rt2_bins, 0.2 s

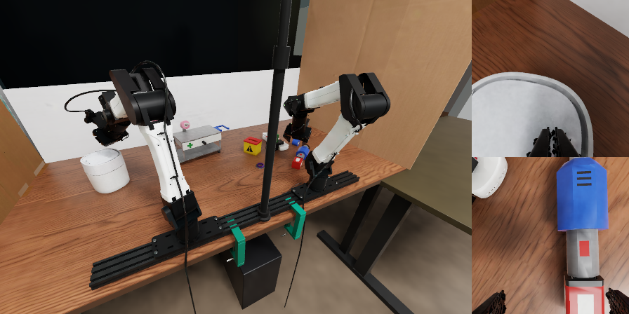R 229 -338 119, 29 -36 -89, -82 -57 -4, 61. L 458 463 192, 60 52 -61, 66 -75 1, 0. Camera -386 284 528, 77 -37 -51, -43 -90 0

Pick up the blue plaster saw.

0 122 118 127 131 131 120 88 128 128 128 128 128 128 255
